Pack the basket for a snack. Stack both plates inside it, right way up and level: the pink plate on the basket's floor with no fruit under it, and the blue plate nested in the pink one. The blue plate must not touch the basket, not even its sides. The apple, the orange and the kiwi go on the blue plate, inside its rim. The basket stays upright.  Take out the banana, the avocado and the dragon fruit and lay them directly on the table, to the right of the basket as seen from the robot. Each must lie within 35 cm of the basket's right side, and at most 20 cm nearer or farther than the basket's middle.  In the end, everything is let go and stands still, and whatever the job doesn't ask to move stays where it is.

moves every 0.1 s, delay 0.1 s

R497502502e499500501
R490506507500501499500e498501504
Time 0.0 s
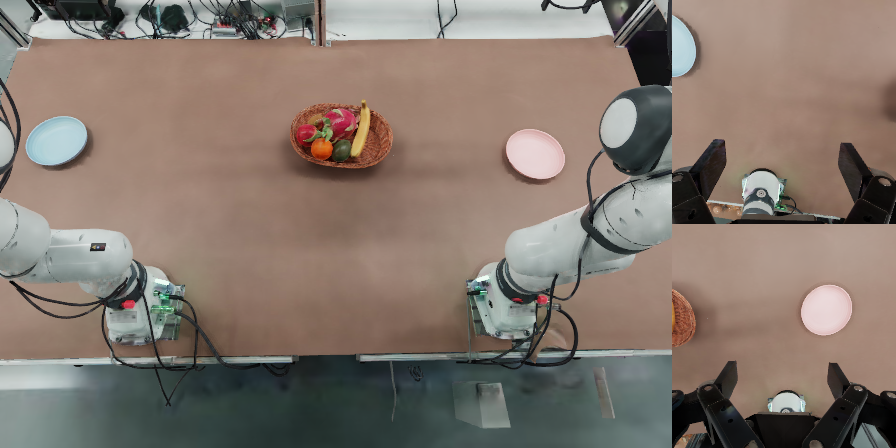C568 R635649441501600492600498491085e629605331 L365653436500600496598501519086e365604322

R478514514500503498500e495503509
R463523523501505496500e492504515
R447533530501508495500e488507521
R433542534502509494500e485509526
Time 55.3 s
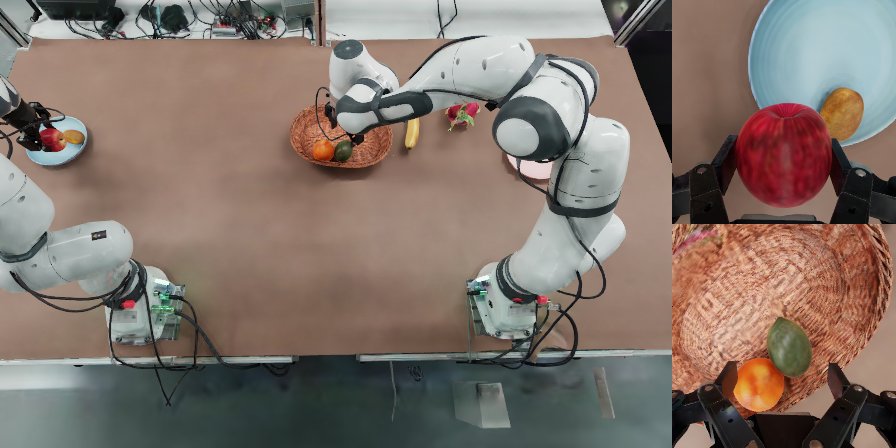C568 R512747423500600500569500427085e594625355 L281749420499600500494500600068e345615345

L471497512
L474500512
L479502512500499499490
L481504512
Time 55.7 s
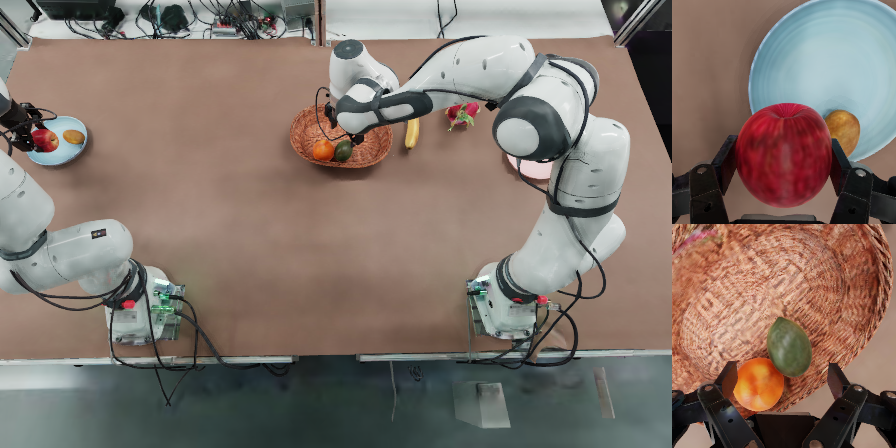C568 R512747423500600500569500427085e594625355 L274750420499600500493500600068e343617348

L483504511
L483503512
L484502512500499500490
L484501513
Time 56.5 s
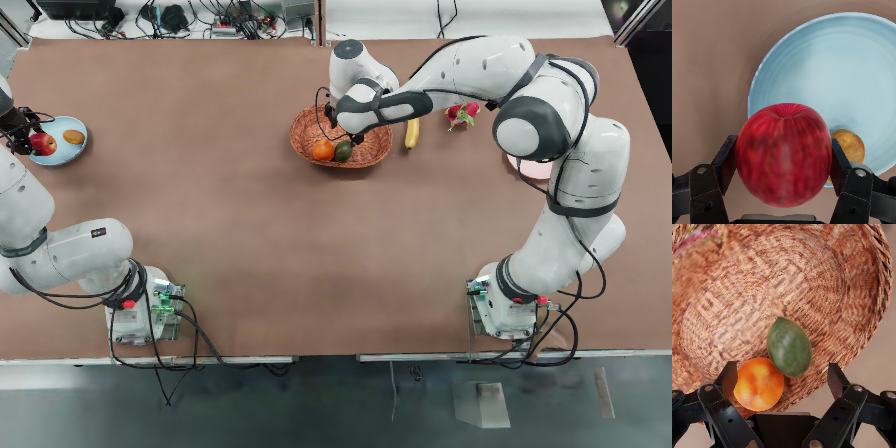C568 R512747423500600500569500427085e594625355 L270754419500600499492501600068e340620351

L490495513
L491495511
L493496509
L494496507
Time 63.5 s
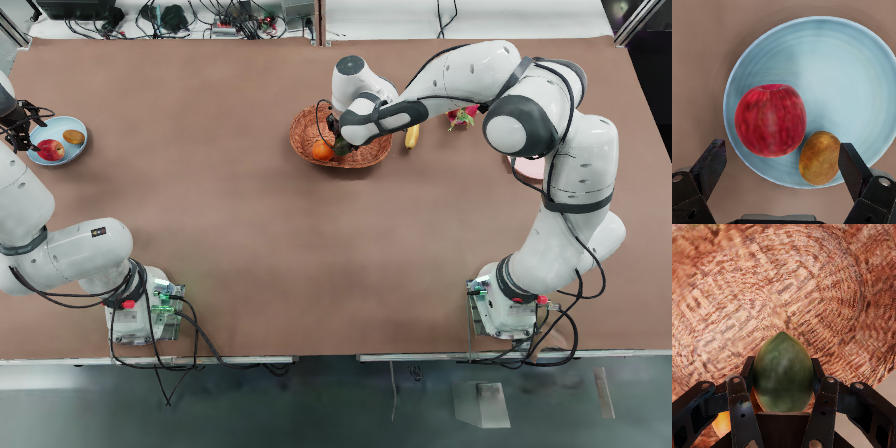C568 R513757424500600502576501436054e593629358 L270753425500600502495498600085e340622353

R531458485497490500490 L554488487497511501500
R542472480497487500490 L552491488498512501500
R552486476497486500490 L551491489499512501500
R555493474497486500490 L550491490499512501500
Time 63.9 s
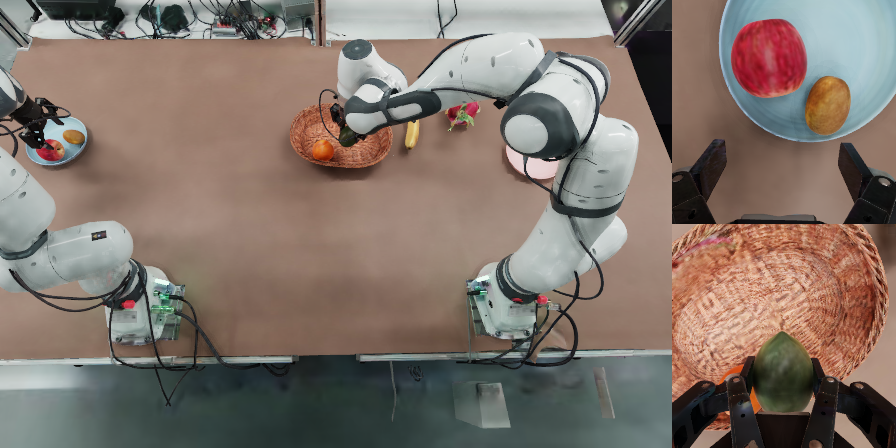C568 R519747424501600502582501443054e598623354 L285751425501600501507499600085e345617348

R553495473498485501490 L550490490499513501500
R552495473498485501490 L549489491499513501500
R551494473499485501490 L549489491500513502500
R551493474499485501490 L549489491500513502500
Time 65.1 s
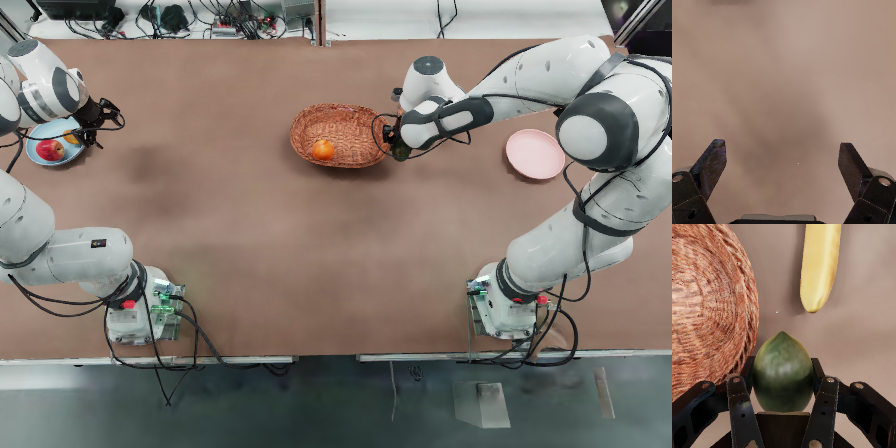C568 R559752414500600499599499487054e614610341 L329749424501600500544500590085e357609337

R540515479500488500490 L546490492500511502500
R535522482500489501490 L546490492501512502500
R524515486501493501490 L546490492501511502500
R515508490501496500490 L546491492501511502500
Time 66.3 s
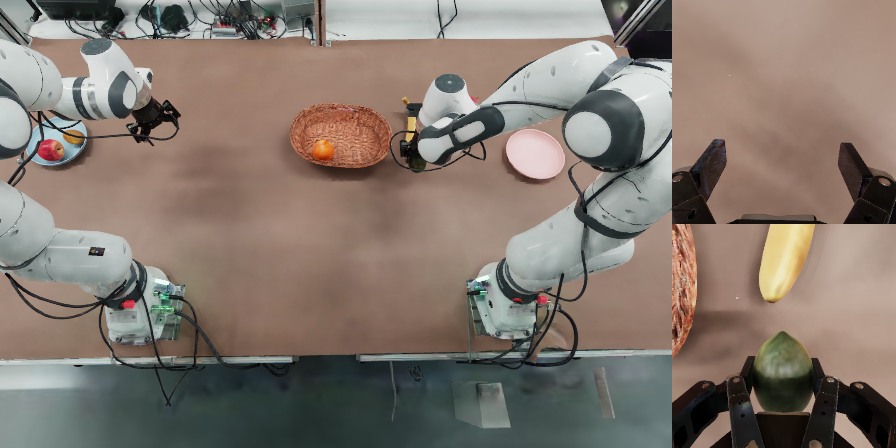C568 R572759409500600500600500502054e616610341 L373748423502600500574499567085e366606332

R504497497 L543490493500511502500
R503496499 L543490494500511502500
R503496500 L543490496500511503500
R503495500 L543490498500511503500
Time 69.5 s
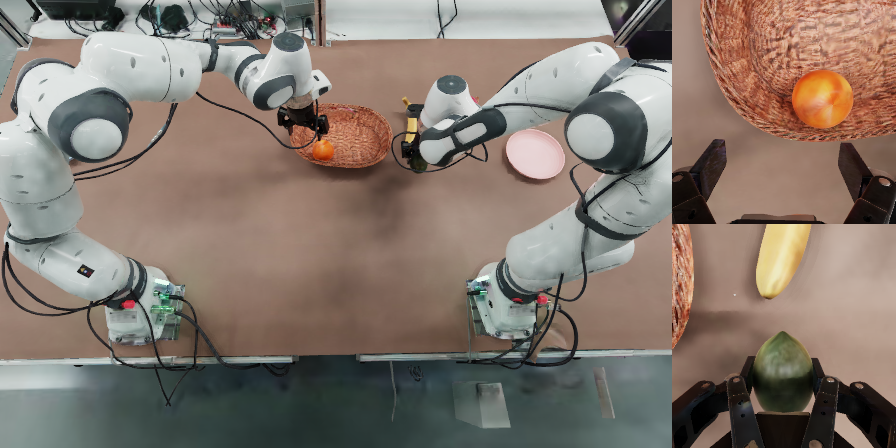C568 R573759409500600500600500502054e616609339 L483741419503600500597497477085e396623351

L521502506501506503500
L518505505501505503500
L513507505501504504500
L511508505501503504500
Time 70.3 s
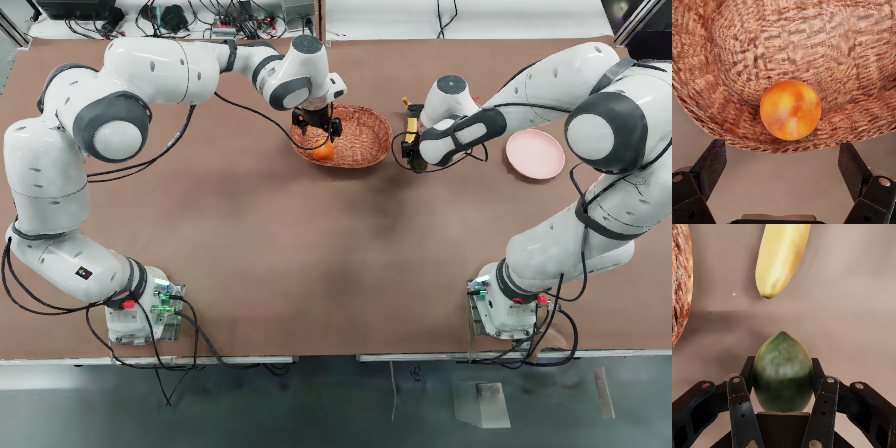C568 R573759409500600500600500502054e616609339 L492743419503600499595497470085e402629354

L508506504501502504500
L506505504501502503500
L503504504501502503500
L501502505501501504500
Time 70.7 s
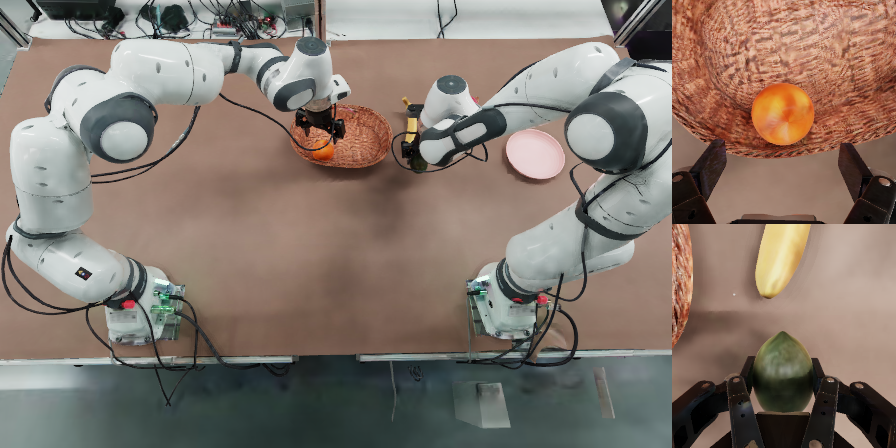C568 R573759409500600500600500502054e616609339 L495745419503600499595497469085e403631355

L501501505501501504500
L501501504501501504500
L501502504501501503500
L501502504501501503500
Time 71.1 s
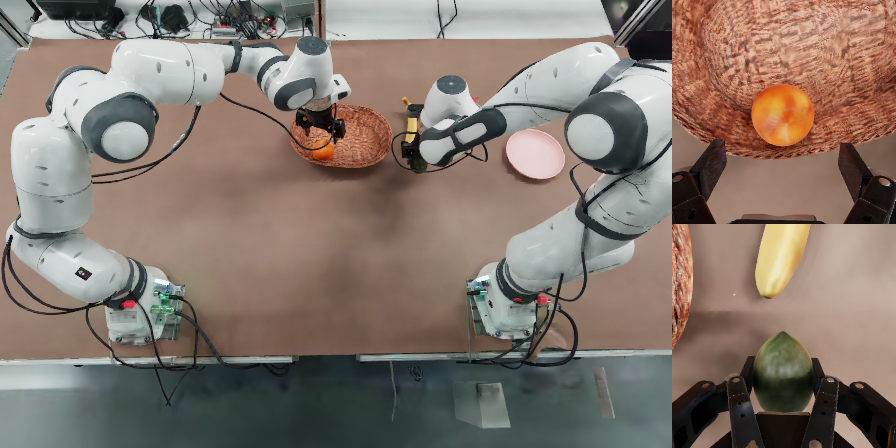C568 R573759409500600500600500502054e616609339 L495745419503600499595497468085e403631356

L501502503501500503500
L501502503501500503500
L501502503501500503500
L501502503501500503500
L501502503501500503500
L501502503501500503500
L501502503
L501501502
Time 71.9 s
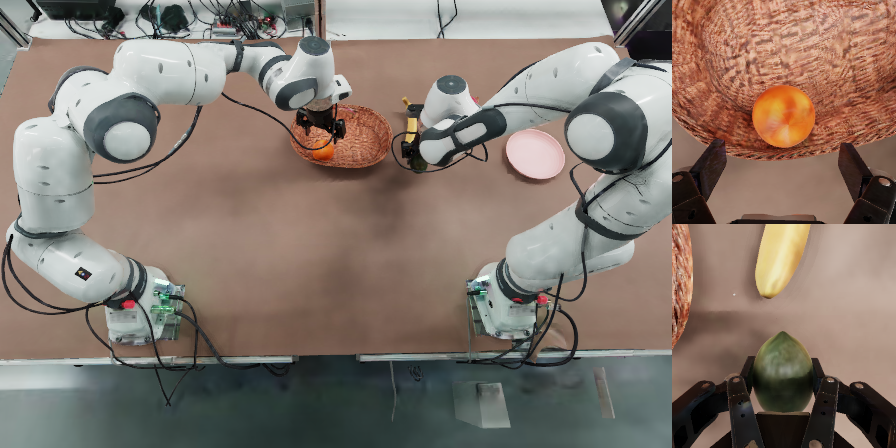C568 R573759409500600500600500502054e616609339 L495745420501600499594499467085e404632356

L499500502
L499500502
hold
hold
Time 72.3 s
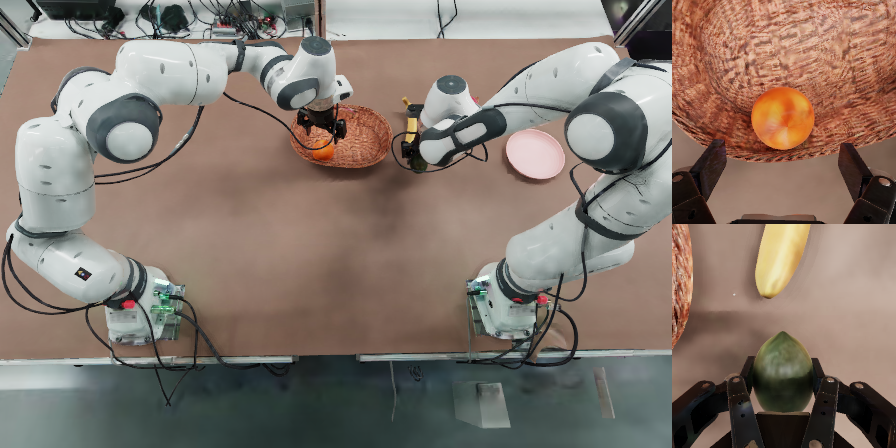C568 R573759409500600500600500502054e616609339 L495745420501600499594499467085e404632356

hold
hold
L499509500
L499519500
L499528501
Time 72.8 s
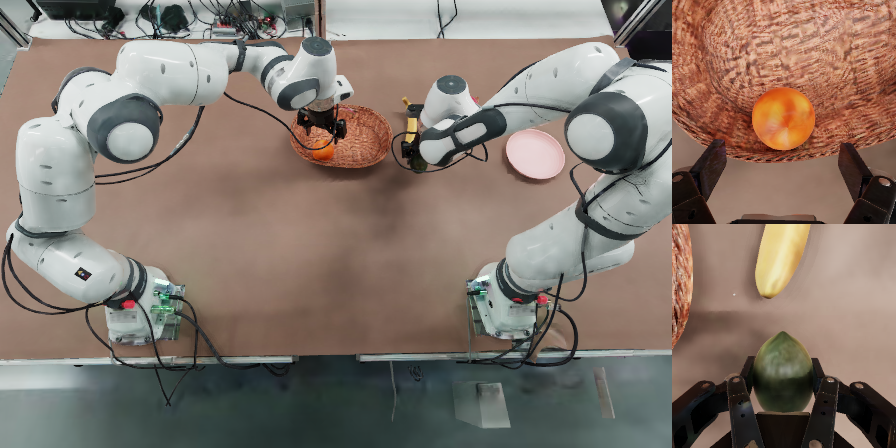C568 R573759409500600500600500502054e616609339 L495746420500600499595500468085e405633356

L500533501
R500507500 L501534502
R500513500 L502531502
R500516500 L502523502
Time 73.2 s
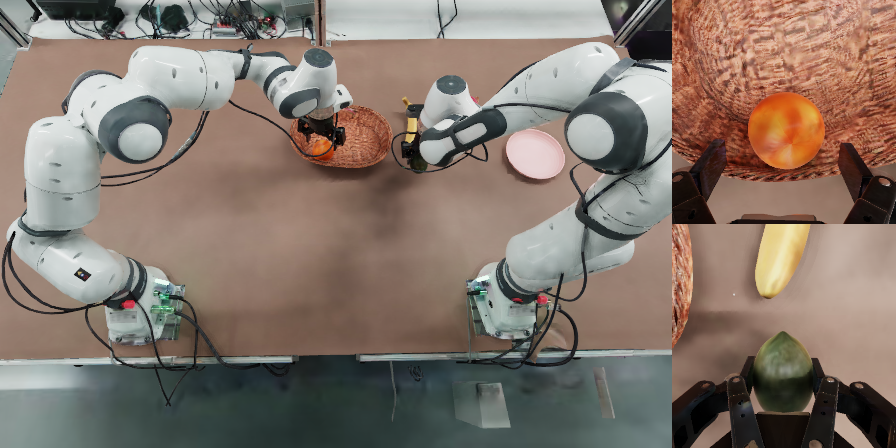C568 R573759409501600501600499502054e616609340 L494755420499600499595501468085e406637358

R499521500 L502516502
R499524500 L502511503
R498524501 L502507503
R496524501 L502507503
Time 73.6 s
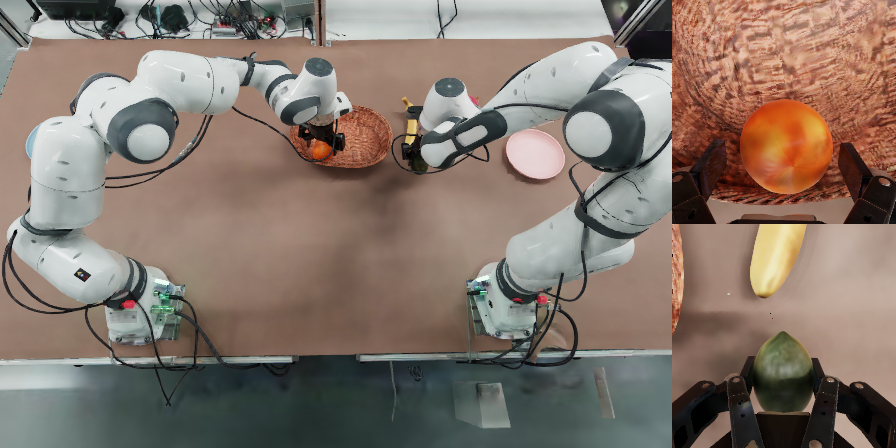C568 R574761408502600501600498502054e616610341 L494761420499600498595501468085e408639360

R495522501 L502508503
R495519502 L502507503
R494518502 L502508503
R494519502 L502509503
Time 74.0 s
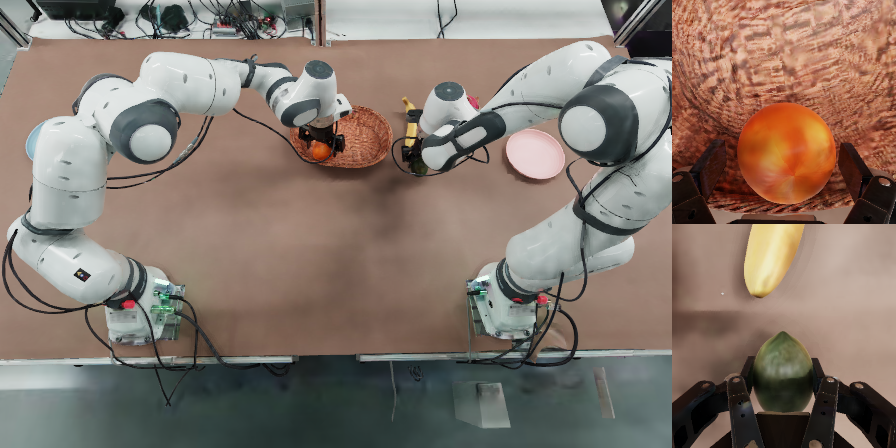C568 R574764408502600500600498502054e616611344 L494763420499600499595501468085e408640360

R494517502 L502507503
R494516502499500502531 L502505503502500499460
R494514503499500502531 L502502503502500499460
R494512503500500502531 L502500503502500499460
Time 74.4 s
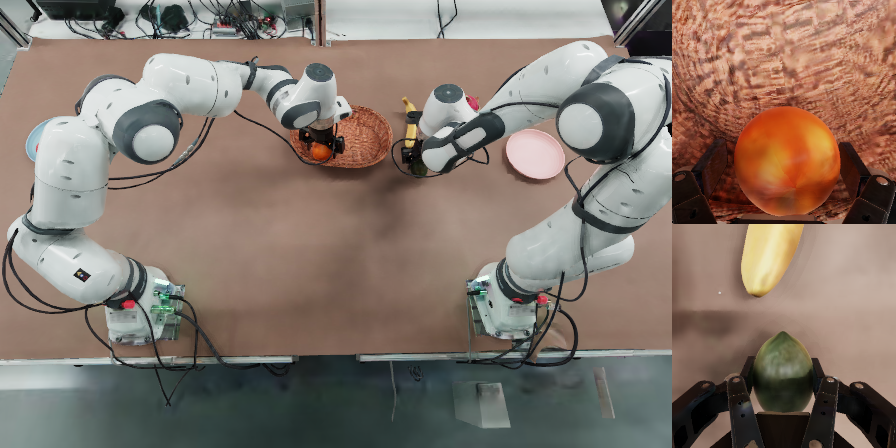C568 R574766408502600500600498502058e616612345 L494765420499600499595501468077e409641361

R493512504500500502522 L502500503501500499460
R494512504500500502509 L501500503501500499460
R494512504 L501500502501500499460
R494512504 L501500502501500499460
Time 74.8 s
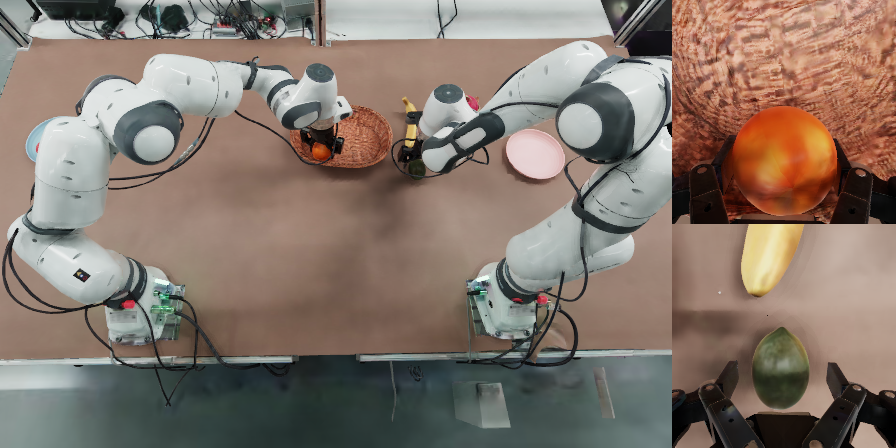C568 R574766408502600500600498502084e616612345 L495765420499600499595501467068e409641360

R494512504
R493512503
R493512503
R494511503
R495509503
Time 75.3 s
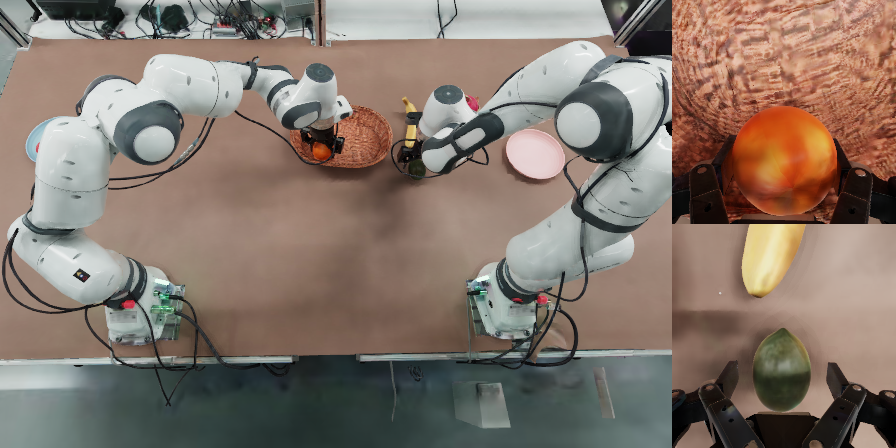C568 R574767408501600500600499502084e616612346 L495765420499600500595501467068e409641360

R495508504
R495507504
R495507504
R495507504
R495507504
R495507504
R496507503
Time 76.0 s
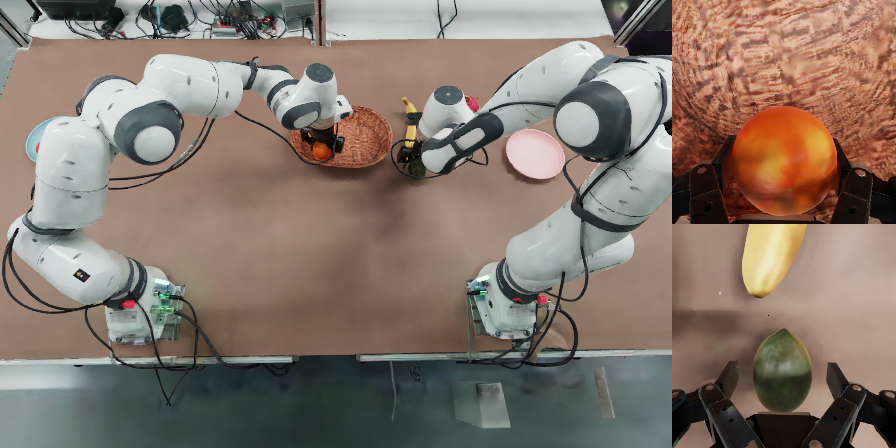C568 R574767408501600500600499502084e615612346 L495765421499600500595501468068e409641360

R497505502
R498503501
hold
hold
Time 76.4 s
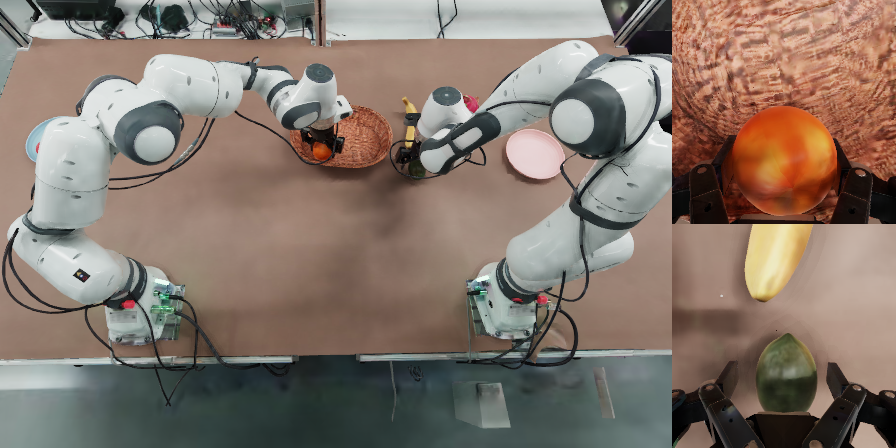C568 R573769408500600500600500502084e615613348 L495765421500600500595501467068e409641360

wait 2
R500487500 L499492499
R500474500 L499485499
R503461500 L498471499
R508449498 L498457499
R524451497500499502460 L493447498499499500490
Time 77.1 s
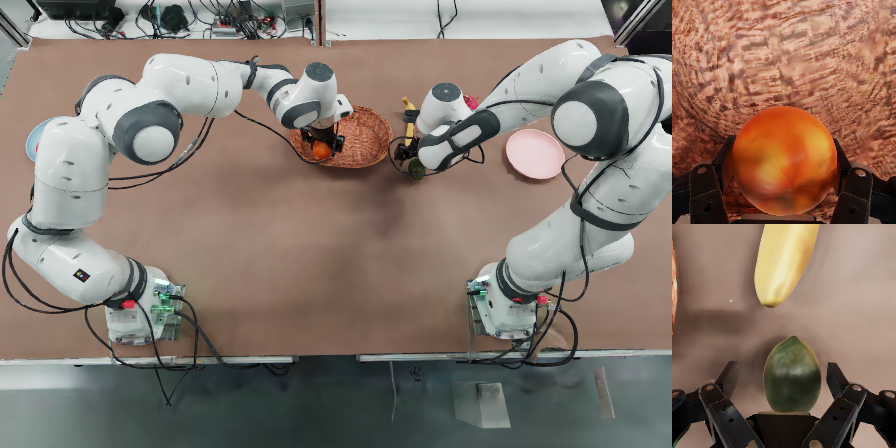C568 R571765410500600500600500501084e615612346 L495763421500600501595501467068e408640360

R538459496500499503460 L489442496
R550473494500499504460 L476453495497497500490
R557485490500500504462 L463466494496496499490
R557492488499500505479 L453481494496495499490
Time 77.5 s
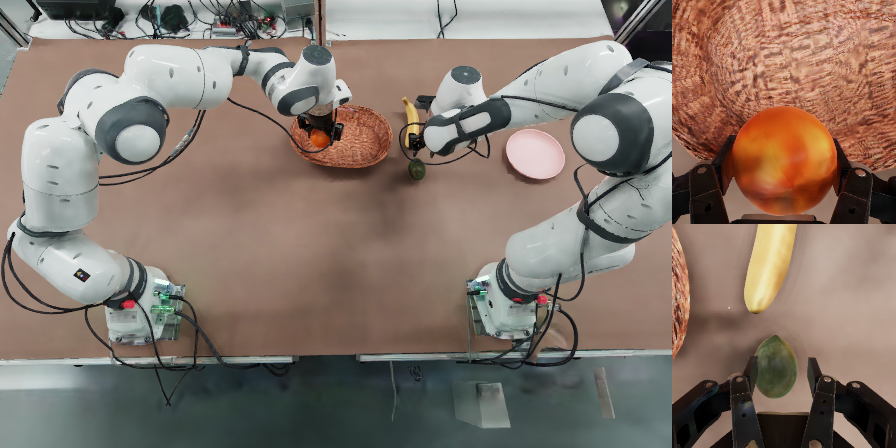C568 R579755413496600501600504500046e619608337 L493750423499600504595502469068e405634356

R556495490500500505487 L448490494496495499490
R554495492501500505500 L449493494496496498490
R552494493502500505500 L450493494497497497490
R551494493502500506500 L451491494497497497490
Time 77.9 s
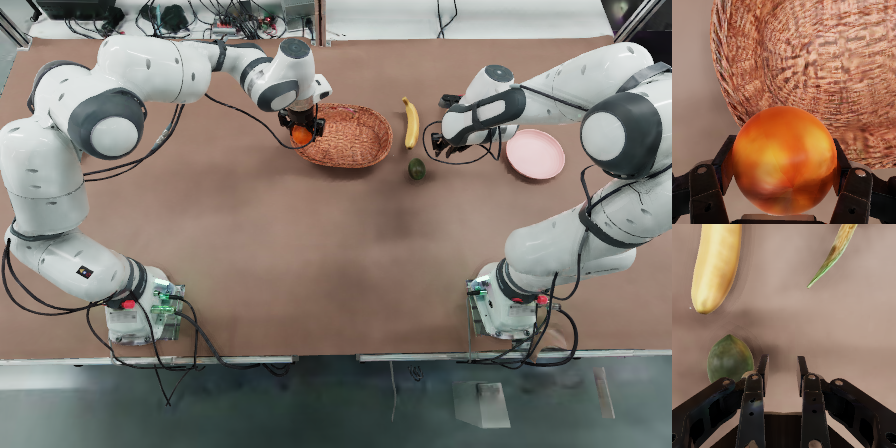C568 R594755413491600499600509499028e622607334 L478748424497600502597503475068e398627354

R550493492502500506500 L452490495498497497490
R550493492502500506500 L452489495498497497490
R549493492501500506500 L452489496498497497490
R548493491501499506500 L452489497498497497490
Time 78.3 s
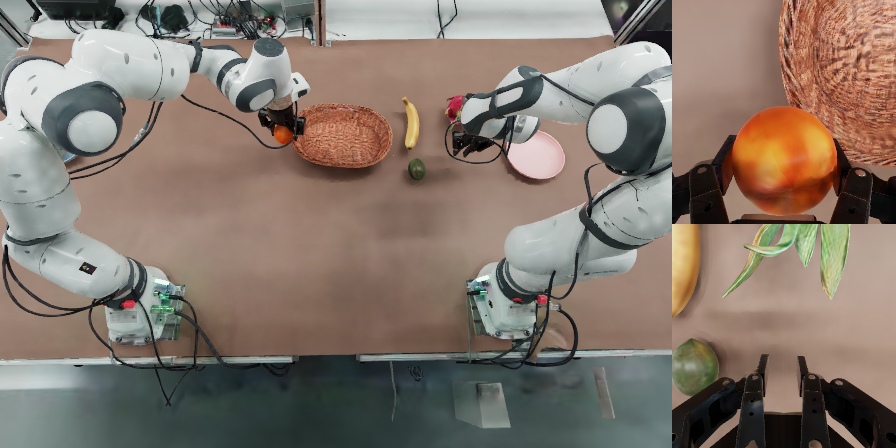C568 R609756415485599500599515498028e625606334 L463749425498600502598503479068e391621352

R546493491501499507500 L451489498498497498490
R545492492501499507500 L452490498499497498490
R543492494501500508500 L453490499499497497490
R542492496501500508500 L454490498499497497490
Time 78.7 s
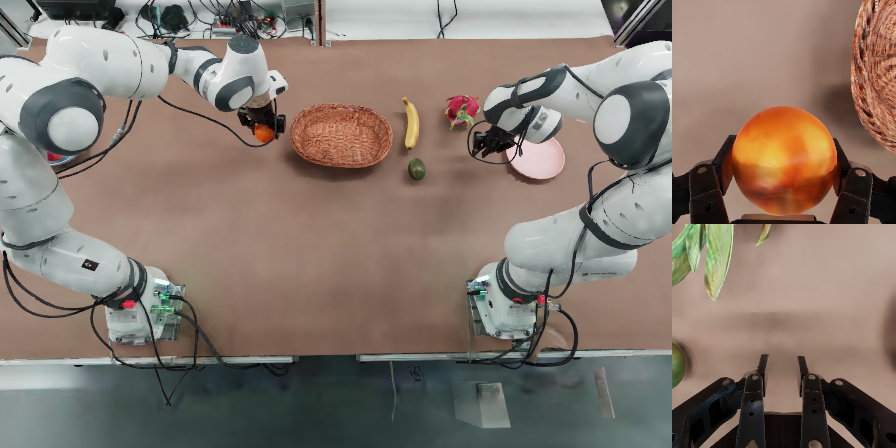C568 R625756415481598501598519497028e629606334 L448748426497600501599503484068e386617349

R541492499501500508500 L453490499499496497490
R541493501501500509500 L453489499499496497490
R540495503501500509500 L454489500499497497490
R540498504501499509500 L454489500500497497490
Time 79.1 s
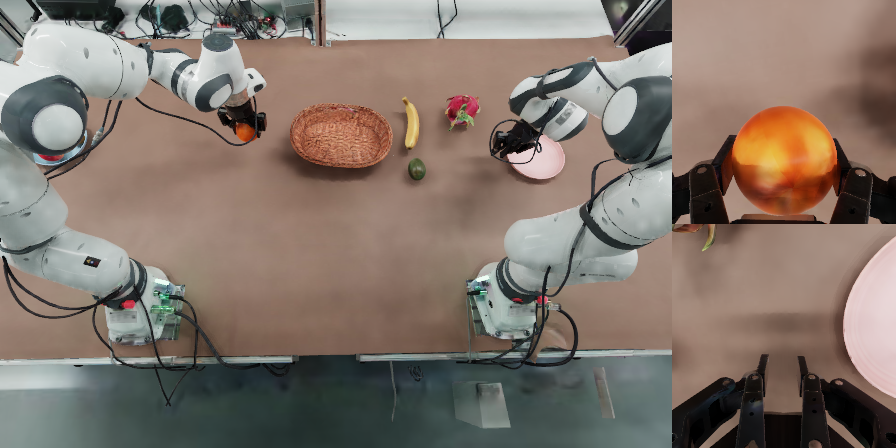C568 R639755414476597502597524496028e633606334 L433748427497600500599503489068e381614346

R541501505501499509500 L455490500500497497490
R541503506500500509500 L455490500500497497490
R541503507501500510500 L455490500500497497490
R541503508501500510500 L455490500500497497490
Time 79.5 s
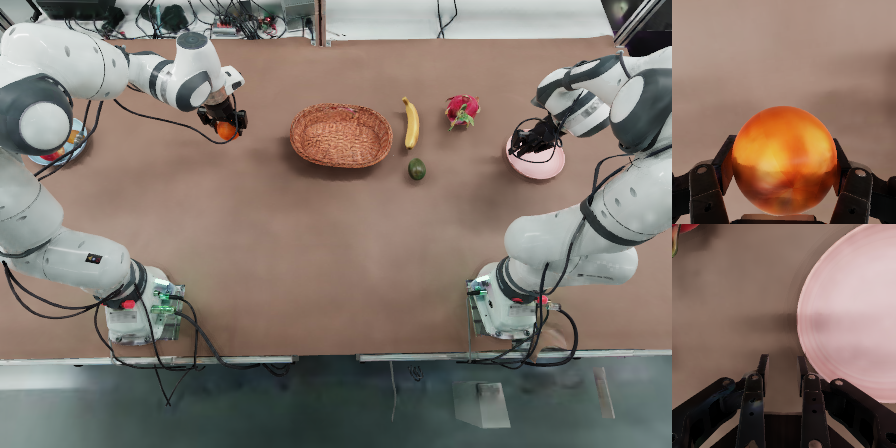C568 R653754415471596502595529494028e637608337 L419748428497600500600503493068e376612343

R541502508502500510500 L456490501500496497490
R541502508502500510500 L456490501500496497490
R540501509502499510500 L456490501500497497490
R540501509502499510500 L456490501500497497490
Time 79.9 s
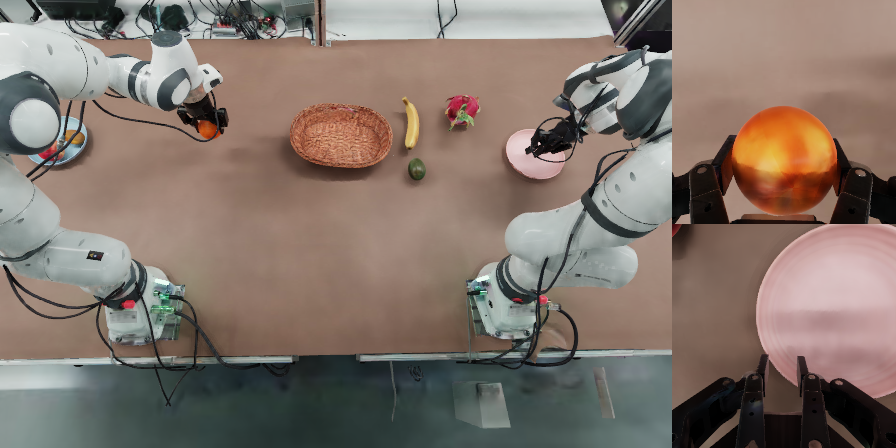C568 R667755415465594502593535493028e643611342 L404748429497600500600503498068e373610341

R540501510502500510500 L456490502500497497490
R541501510503500510500 L457490502500497497490
R542501511503500510500 L457490503501497497490
R542501511503500510500 L457491503501497497490
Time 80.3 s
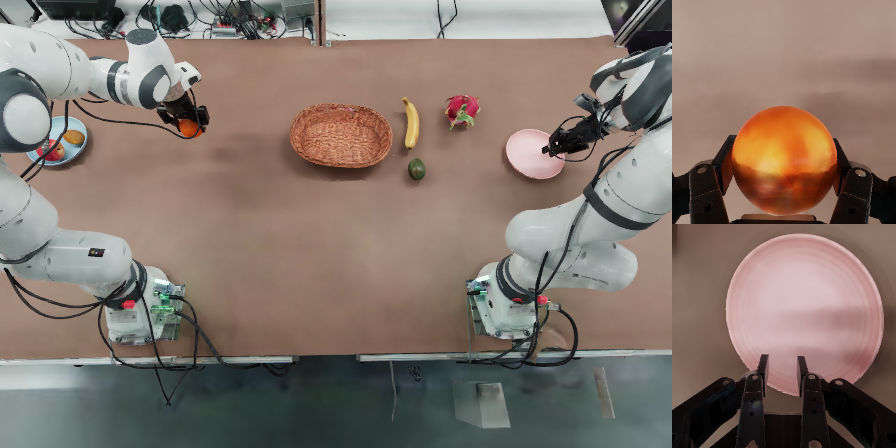C568 R681756416460591501591540491028e650615347 L389748430497600499600503503068e369609339

R542500512504500510500 L457491503501496497490
R542501512504499510500 L457491503501496497490
R542501512504499510500 L458491503501497497490
R538507513504499509500 L458490503501497497490
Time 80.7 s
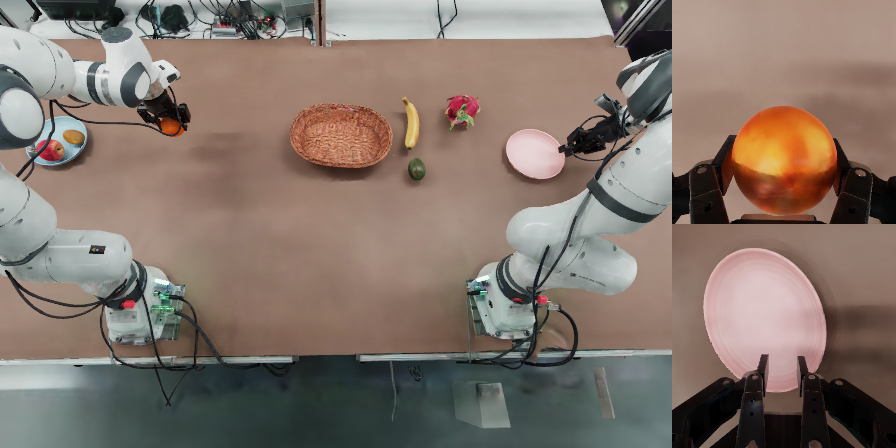C568 R695756417454589501589545490028e658621352 L374748431497600499600503508067e366609339

R534514514504500509500 L458490504501497497490
R521513513504499507500 L458490504501497497490
R509508511505499506500 L458490505501497497490
R500501510505499505500 L458490507501497496490
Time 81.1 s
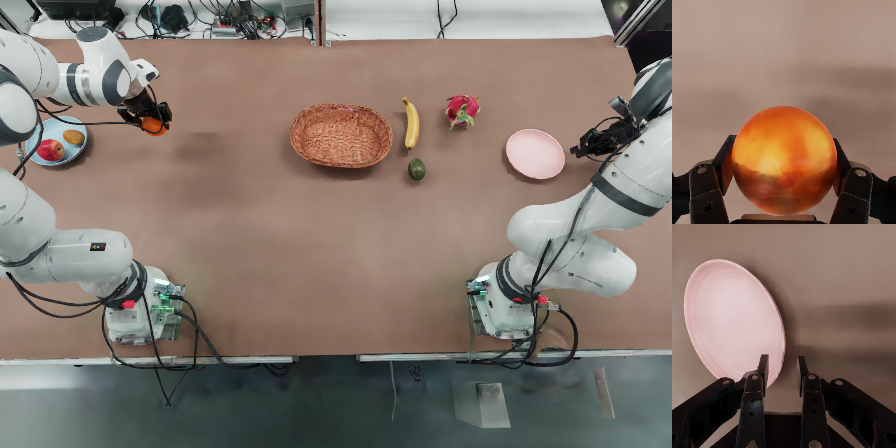C568 R706760418451587501587549489028e665628356 L360748432497600499599503512067e363609339

R495495509505499505500 L458490509501497496490
R494491508505499505500 L457491511501497497490
R494491508505499505500 L457492511501497497490
R495492507505499504500 L457494512500497497490
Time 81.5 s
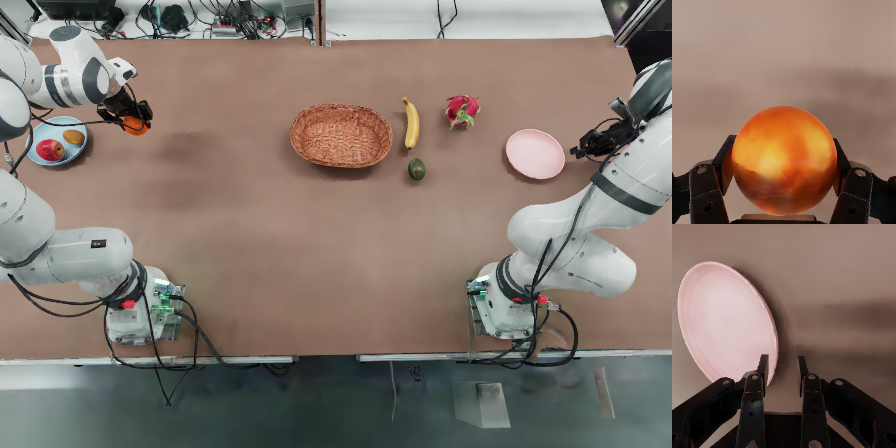C568 R706762419451587501586549489028e666630357 L345747432497600500599503517067e360609339

R495493507505499504500 L457495513500497497490
R494494506505499504500 L457497513499496496490
R494494506505499504500 L456499514499496496490
R494494506505499504500 L456500515499497496490
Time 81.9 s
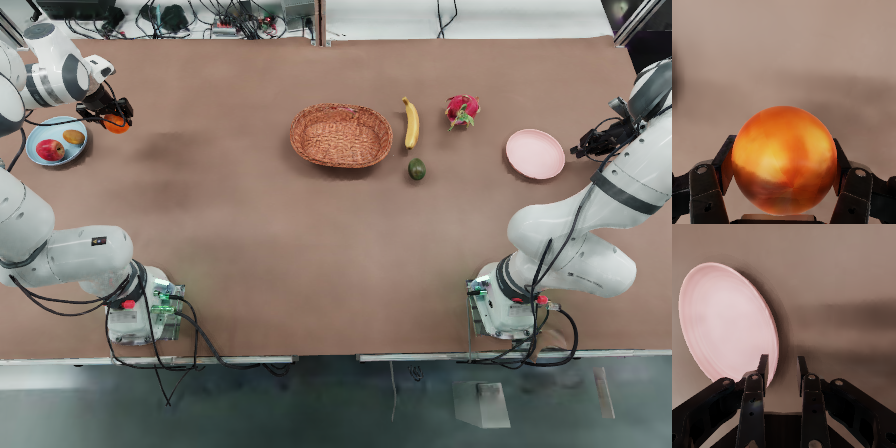C568 R706761419450587501586549489028e666630357 L331745432497600501598503522067e357610339

R494494506505499504500 L455500515499497497490
R494494506505499504500 L455500515499497497490
R495494505504500504500 L456500515500497496490
R498495503503500503500 L456499516500497496490
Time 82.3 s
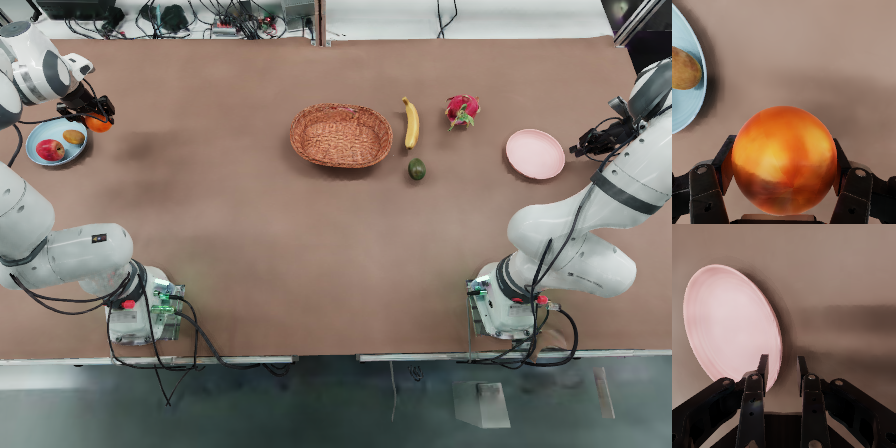C568 R705761420449586503586551491028e666630357 L317745434496600500596503527067e353612343

R500496502 L455499515500497496490
R500497501 L454499515500497496490
R499498501 L454499516500497496490
R499498501 L454500516500498496490
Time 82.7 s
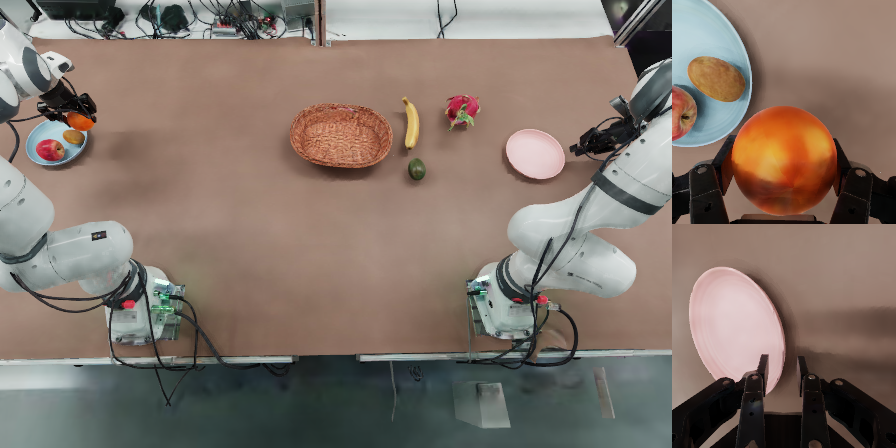C568 R705760421448585504585552492028e667630357 L302745435497600500595503531067e349614346

R499498501 L454500517500498496490
R499498501 L454500517500497496490
L454501517500497496490
L453501517500497496490
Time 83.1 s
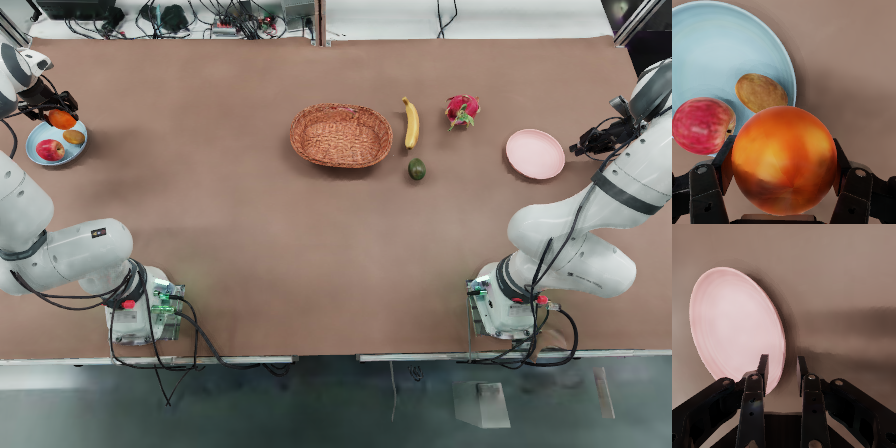C568 R705760421448585504585552492028e667630357 L288745436497600500593503536067e344618350

L453501517500498496490
L453501517501498496490
L453500518501498496490
L467500516501499496490
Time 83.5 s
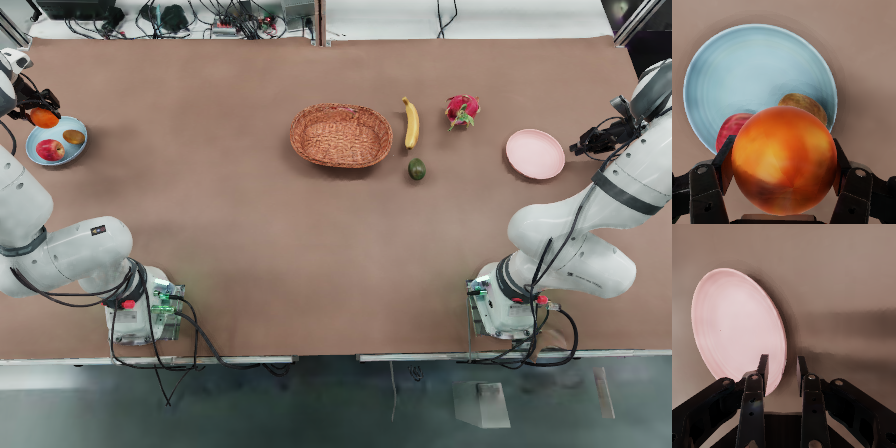C568 R705760421447585504584553492028e667630357 L274745437497600499592503540067e339623354

L471504516501499496490
L475507515501499496490
L476508515502499496490
L482506513502500496490
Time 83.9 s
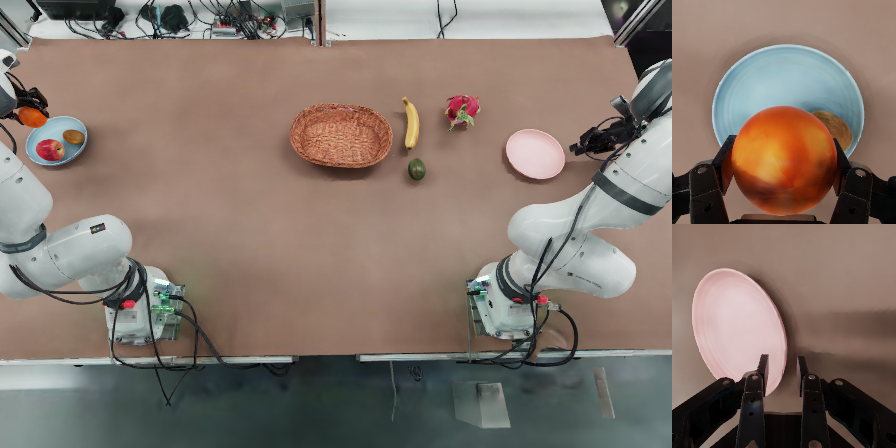C568 R705760421447585504584553492028e667630357 L264746438497600499590504543067e335627357

L488509512502501496490
L494511511501501496490
L497511511501501496490
L497511511502501496490
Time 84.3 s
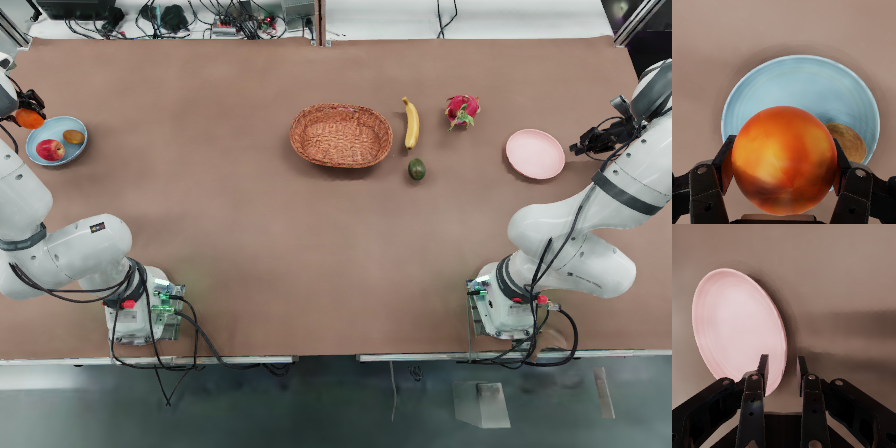C568 R705760421447585504584553492028e667630357 L260750439497600498589504545067e332630359

L497510511502501497490
L496509510502501497490
L496509511503501497490
L495509511503501497490
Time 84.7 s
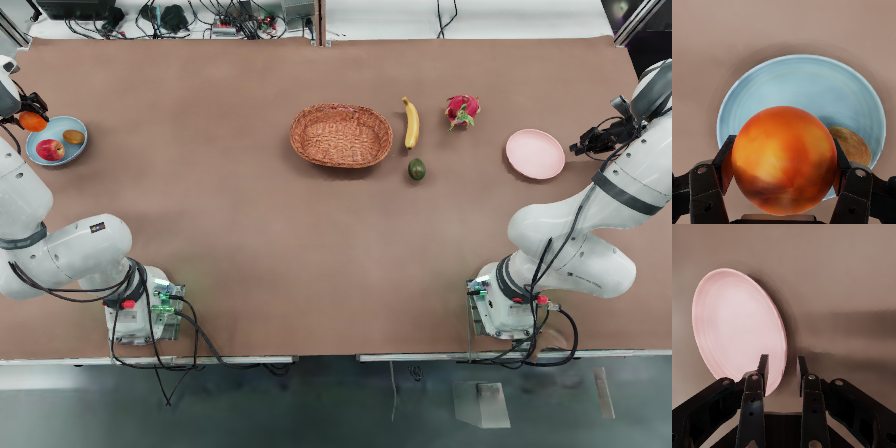C568 R705760421447585504584553492028e667630357 L260753439497600497589503545067e331632360

L496506511503501497490
L496504511503501497490
L497501512503501497490
L497500512503501497490
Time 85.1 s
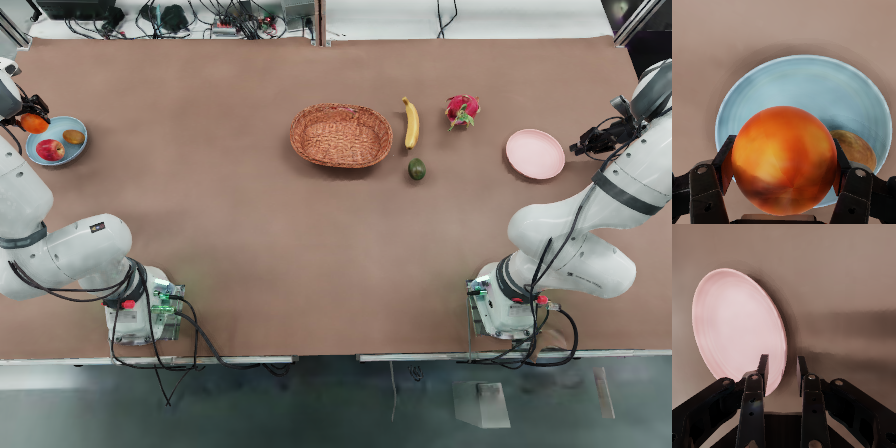C568 R705760421447585504584553492028e667630357 L260755438498600497589503545067e331633361

L497499512503501497490
L498500511503501497490
L498500511503501497490
L498500510503501497490
L498500510503501497490
L498500510503501497490
L498500510503501497490
L498500511503501497490
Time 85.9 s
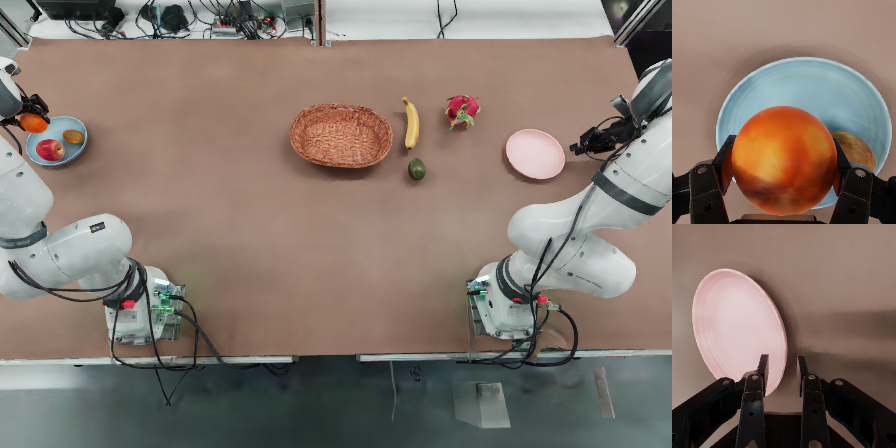C568 R705760421447585505584553492028e667630357 L260755439498600498589503545067e331633361

L498501509502502498490
L499501506
L501501505
L501500504
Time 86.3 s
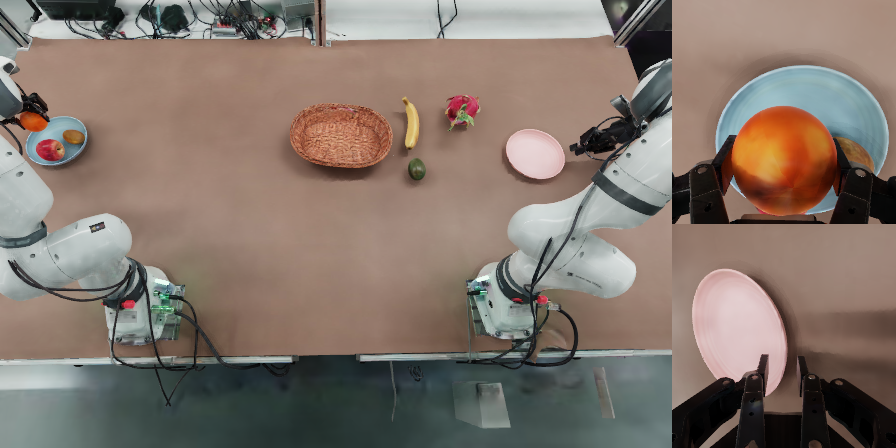C568 R705760421447585505584553492028e667630357 L259755440498600499589502545067e330634361

L501500504
L502500504
L502500503
L502500503
L502500503
L502500503
L502500503
L502500503
L501500502
